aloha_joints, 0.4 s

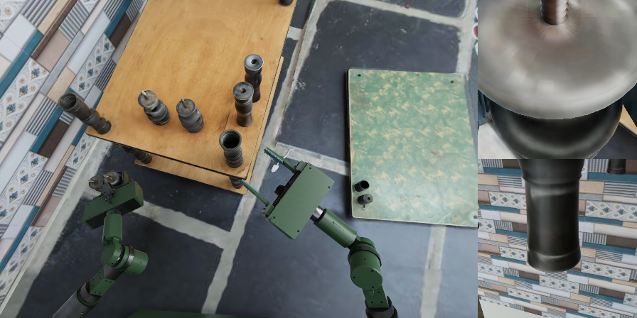R joints 119 -71 -112 -97 -91 -34 -51, 653 -119 453, 58 81 11, -81 58 1, 85. L joints -95 -88 131 -98 48 80 -71, 657 327 225, 73 39 -56, 48 -88 2, 57. Torso joints 155. Base. Camera 507 -105 1009, 29 5 -96, 5 -100 -4
[-1.662, -1.543, 2.294, -1.712, 0.831, 1.399, -1.234, 0.67, 2.081, -1.233, -1.946, -1.688, -1.583, -0.600, -0.883, 0.99, 0.155, 0.000, 0.000, 0.000]

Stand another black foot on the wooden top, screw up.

[-1.861, -1.631, 2.536, -2.049, 0.694, 1.758, -0.882, 0.20, 2.081, -1.233, -1.946, -1.688, -1.583, -0.600, -0.883, 1.00, 0.155, 0.000, 0.000, 0.000]
